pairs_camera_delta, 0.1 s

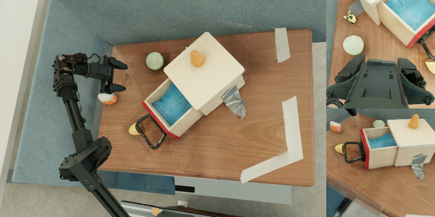R -110 -81 810, 82 10 57, -1 99 -15, 47. Camera 784, -35 -25 -90

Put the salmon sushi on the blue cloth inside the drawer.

position x=-50 y=+19 z=+31 rotation rx=-0.2 ry=-17.4 rz=+7.1 grip=+1
